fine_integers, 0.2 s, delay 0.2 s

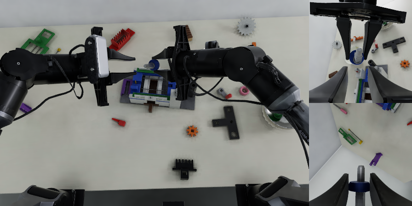R 301 -8 330, 39 69 -61, -83 -1 -55, 26. L 275 61 366, 30 -83 -47, -87 -4 -49, 25. Camera -17 -1 830, 40 1 -92, -2 -100 -2
30116,-795,33020,-17626,13624,1537,2612,27530,6073,36628,15108,-19266,13937,2531

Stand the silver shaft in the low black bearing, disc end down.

30203,-769,32804,-17718,13640,1525,0,27526,6076,36649,15091,-19266,13950,2388
